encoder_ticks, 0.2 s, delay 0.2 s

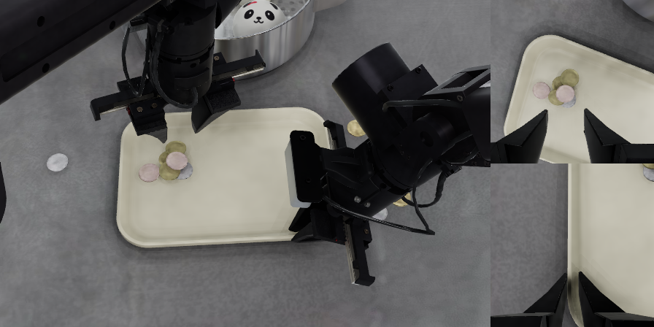R joints 32 102 55 -23 -26 -53, 267 -51 21, 1 52 -85, 100 -2 0, 10. L joints -35 129 114 -75 -7 -54, 370 68 70, 5 9 -99, 33 -94 -7, 33. Camera -33 31 620, 54 -4 -84, -8 -100 0
2417,3213,2671,1791,1753,1447,10,1651,3513,3348,1199,1967,1436,33

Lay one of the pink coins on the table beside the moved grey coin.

2417,3213,2671,1791,1753,1447,3,1655,3514,3341,1202,1958,1430,32
